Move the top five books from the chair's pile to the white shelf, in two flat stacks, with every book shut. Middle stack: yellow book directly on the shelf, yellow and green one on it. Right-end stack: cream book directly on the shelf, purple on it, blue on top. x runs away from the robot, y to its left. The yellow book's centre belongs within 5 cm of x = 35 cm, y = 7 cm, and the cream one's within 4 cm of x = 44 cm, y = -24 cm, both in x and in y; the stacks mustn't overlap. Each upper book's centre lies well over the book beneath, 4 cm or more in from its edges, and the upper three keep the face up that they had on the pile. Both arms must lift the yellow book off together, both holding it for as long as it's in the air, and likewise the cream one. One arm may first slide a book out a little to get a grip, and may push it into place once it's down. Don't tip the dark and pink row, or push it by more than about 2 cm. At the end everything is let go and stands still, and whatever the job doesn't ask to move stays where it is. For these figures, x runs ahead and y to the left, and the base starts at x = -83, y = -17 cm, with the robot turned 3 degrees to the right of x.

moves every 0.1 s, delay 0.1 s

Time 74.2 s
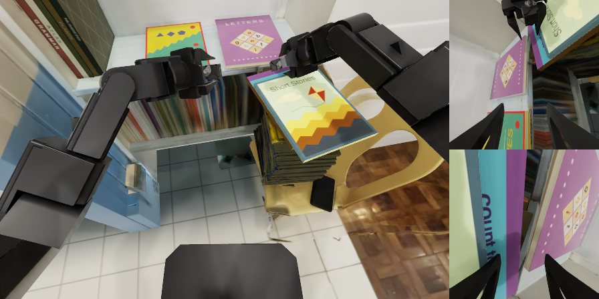C560 R543602389470575559465434567049e598555299 L492584359564539566513579440050e413584273

R501483487
R505472482503500502500
R507462475507500504500
R514472456512499506500
R516484444515499507500
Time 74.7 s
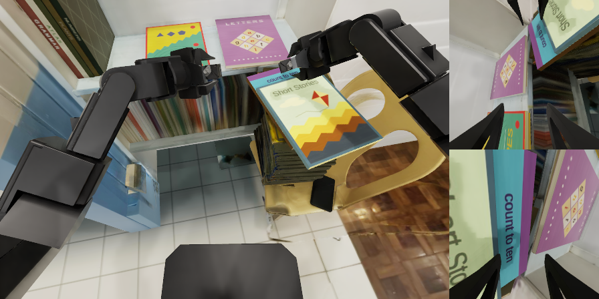C560 R548595378470574561468432566049e607558289 L492584359564539566513579440050e413584273

R518495429515498507500
R518492427516498507500
R519487427517498507500
R519488427516498506500
R520491426515499506500
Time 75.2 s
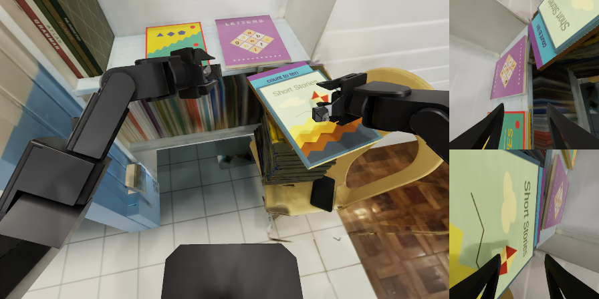C560 R560594347463551578479414546049e628564253 L492584359564539566513579440050e413584273

R519492426515499507500
R518498433514499506500
R516504440512499505500
R512518458514499507500
R511534471515500507500
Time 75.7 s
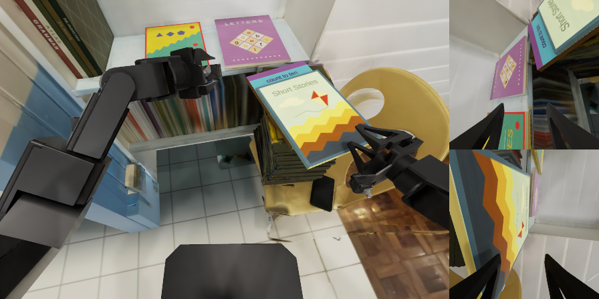C560 R569593314457521588490402519049e638554222 L492584359564539566513579440050e413584273

R513546495511505508500
R506547505508505507500
R498526520506503503500
R493508533502503501500
R490493532
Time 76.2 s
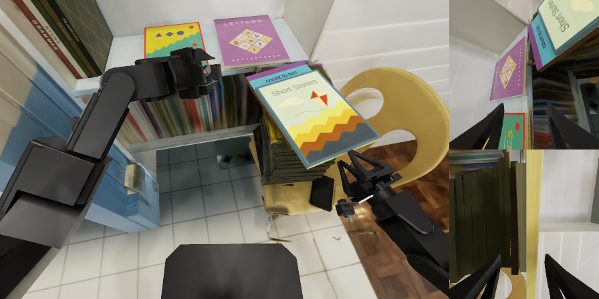C560 R571609313457503590500400503049e628570213 L492584359564539566513579440050e413584273

R490490528503500501500
R492495516
R495497508
R497497504
R497497504
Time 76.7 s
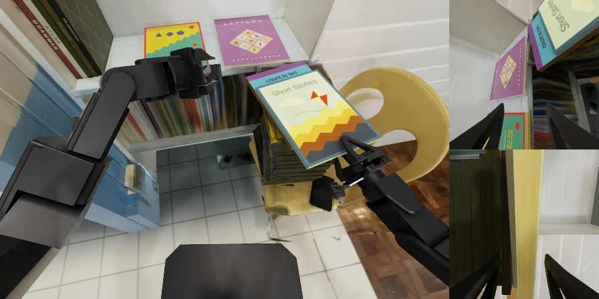C560 R569607320457501590499400501049e627574219 L492584359564539566513579440050e413584273

R497497504
R497497504
R498497503
R499498502
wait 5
R500500500500500500460
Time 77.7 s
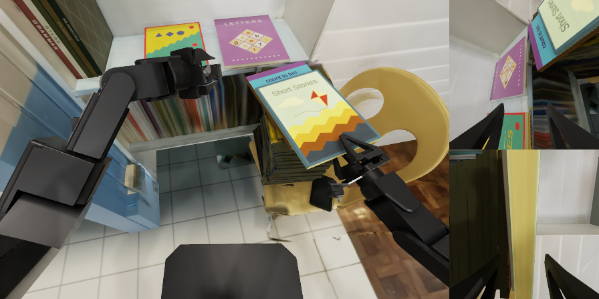C560 R568606321457500590500400500049e626575219 L492584359564539566513579440050e413584273

R500500500500500500460
R500500500500500500465
R500500500500500500486
R500500500500500500488
R500500500500500500488
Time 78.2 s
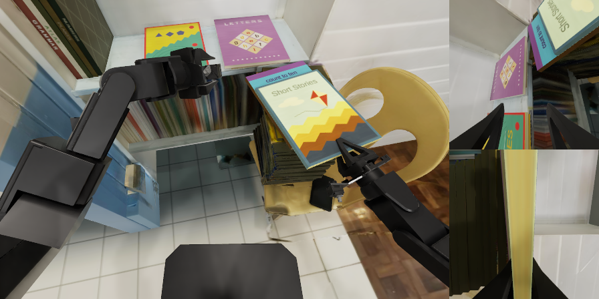C560 R568606321457500590500400500013e626574219 L492584359564539566513579440050e413584273

R500500500500500500488
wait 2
R500493500499500499490
R500486500497500499490
R500470499495499498490
R501456499494499496490
R494445509494499496490
R486438520496499497490
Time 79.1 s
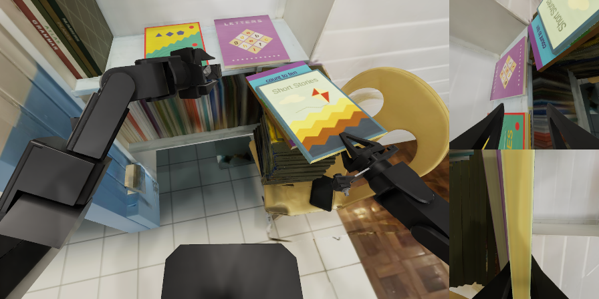C560 R568599322459513590497401513013e631568223 L492584359564539566513579440050e413584273

R475444539499500498490
R469450551502501499490
R463454560503502502490
R460457562503502503490
R465460565503503502490
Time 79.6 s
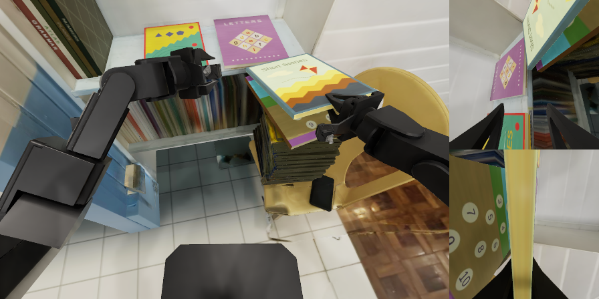C560 R556586343464528589491404526013e627570244 L492584359564539566513579440050e413584273

R469463567503504501490
R470469567502504501490
R469473567501504501490
R471478567500505501490
R473481568500506501490
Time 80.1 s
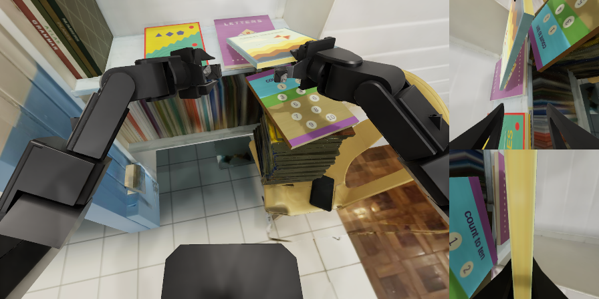C560 R539580374469533589491406532013e607575276 L492584359564539566513579440050e413584273

R477484562501505500490
R480486555501504500490
R487488542501504501490
R490489535502503501490
R493493528503502501490
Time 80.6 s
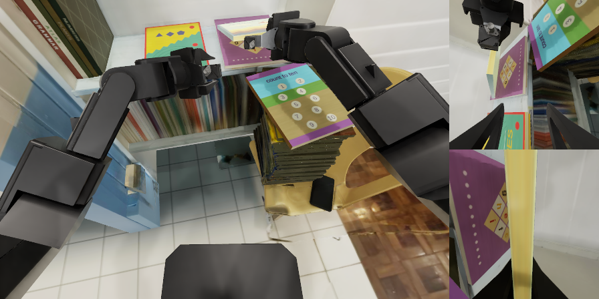C560 R528581398476538589492407537013e588569295 L492584359564539566513579440050e413584273

R495499525503502500490
R498504519
R500506515
R501502508
R502500503
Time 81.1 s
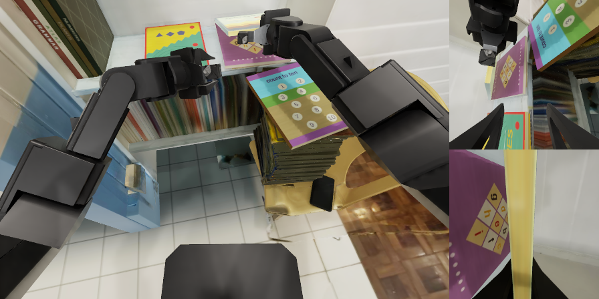C560 R525583407477535591493406534013e581566300 L492584359564539566513579440050e413584273

R503498501
R503498501
R503498501
R503498501
R503498501
R503498501
R502498501
R502498501
R502499501
R501498501
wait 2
R500501500
R500504501
R501508499497500500514
R502512496493500499514
R501518495489500498526
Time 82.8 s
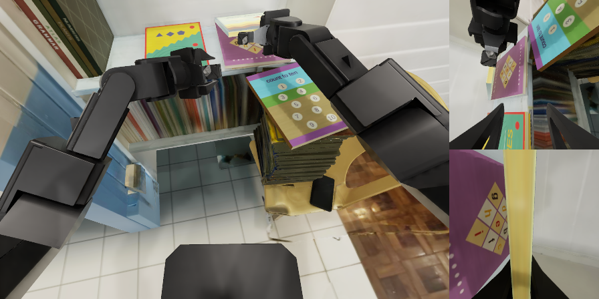C560 R526586407477537590492407536019e580565301 L492584359564539566513579440050e413584273

R499516497488500499516
R498515500488500499518
R494515501488500499511
R491516500489500500506
R491515499492499501500
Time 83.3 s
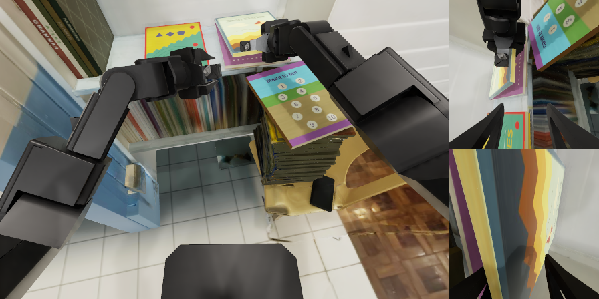C560 R529596406481558580487418556049e579562303 L492584359564539566513579440050e413584273

R493507495496499501500
R495500491
R495496487
R494496483500498503500
R500496480501499503500
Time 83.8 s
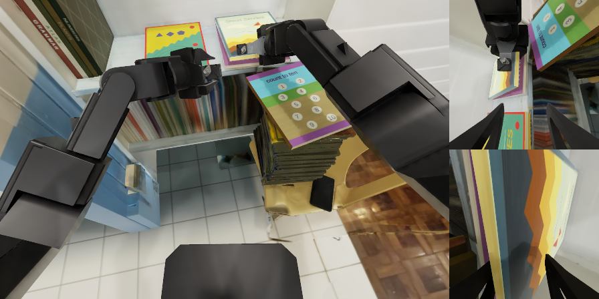C560 R526599403481563576485422561050e577562304 L492584359564539566513579440050e413584273

R504494480
R503485477
R502476474501499503500
R504468466502499503500
R506470457
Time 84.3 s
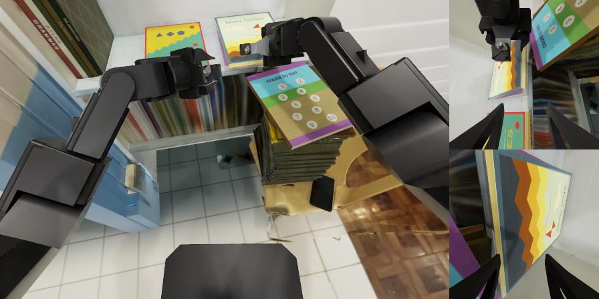C560 R528591394482562576486422561050e584567299 L492584359564539566513579440050e413584273

R506473457
R504472462501498503500
R503478472
R503486480
R503498486
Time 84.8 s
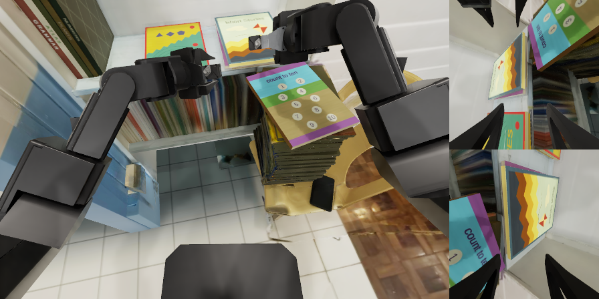C560 R531578378480562576487421560050e589573292 L492584359564539566513579440050e413584273

R502504491
R502507494
R502507494
R503507494
R502505496
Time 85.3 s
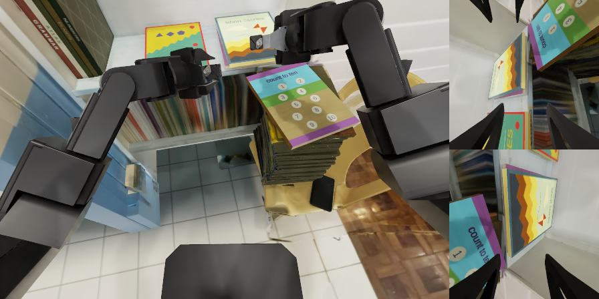C560 R531577376479561576487421560050e589574291 L492584359564539566513579440050e413584273

R502502498
hold
hold
hold
hold
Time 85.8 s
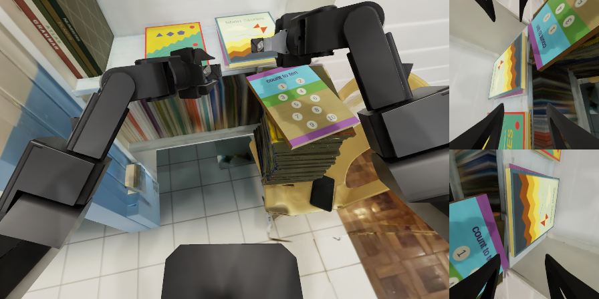C560 R531578376479562576488421560050e589575290 L492584359564539566513579440050e413584273

hold
hold
hold
hold
hold
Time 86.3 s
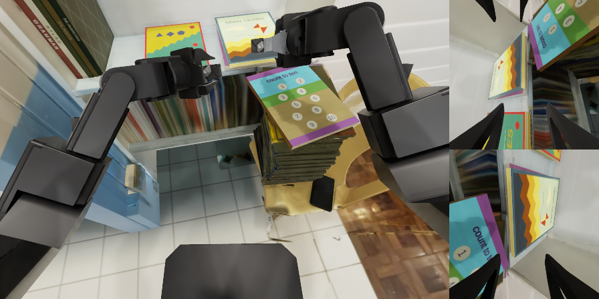C560 R532578376479562576488421561050e589575290 L492584359564539566513579440050e413584273

hold
hold
hold
hold
hold
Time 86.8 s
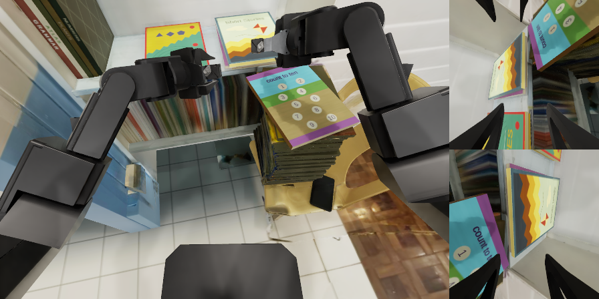C560 R532578376479562576488421561050e589575290 L492584359564539566513579440050e413584273

done
